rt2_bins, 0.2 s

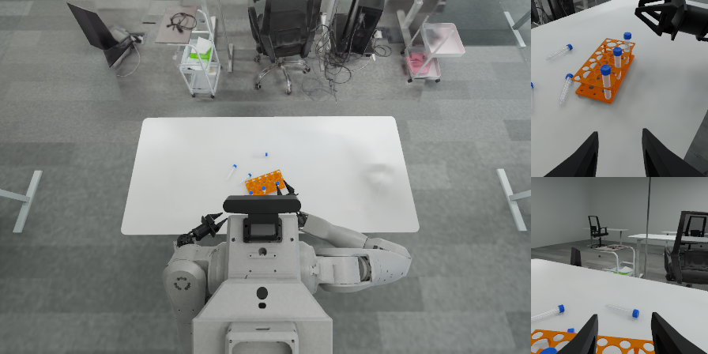R 397 -90 174, 88 44 15, 45 -90 2, 41. L 225 198 189, 60 -71 -37, -77 -64 0, 34. Camera 24 -8 1321, 34 0 -94, -1 -100 0

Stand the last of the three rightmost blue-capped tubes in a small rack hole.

0 121 124 133 128 129 128 134 128 128 128 128 128 128 154
